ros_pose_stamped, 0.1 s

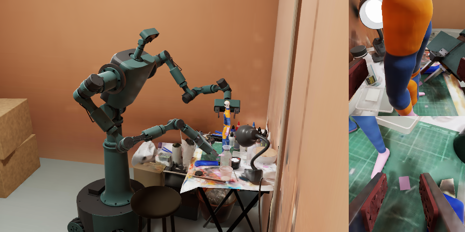R 742 -57 44, 60 41 -68, 57 -82 0, 28. L 761 89 217, 22 -94 -26, -97 -23 0, 80. Base. Camera 1144 -1614 844, -36 87 -34, 92 38 0
right_pose: {position: {x: 0.7423, y: -0.0566, z: 0.0442}, orientation: {x: -0.875, y: -0.273, z: -0.382, w: 0.117}}
right_gripper: {position: 0.0283}
left_pose: {position: {x: 0.7612, y: 0.0893, z: 0.2167}, orientation: {x: 0.622, y: -0.495, z: 0.476, w: 0.376}}
left_gripper: {position: 0.0800}
base: {forward: 0.0000, left: 0.0000, turn_left: 0.000}

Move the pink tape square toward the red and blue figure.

right_pose: {position: {x: 0.7438, y: -0.0561, z: 0.0413}, orientation: {x: -0.875, y: -0.273, z: -0.382, w: 0.117}}
right_gripper: {position: 0.0271}
left_pose: {position: {x: 0.7629, y: 0.0844, z: 0.2198}, orientation: {x: 0.622, y: -0.497, z: 0.475, w: 0.375}}
left_gripper: {position: 0.0742}
base: {forward: -0.0001, left: 0.0000, turn_left: 0.000}
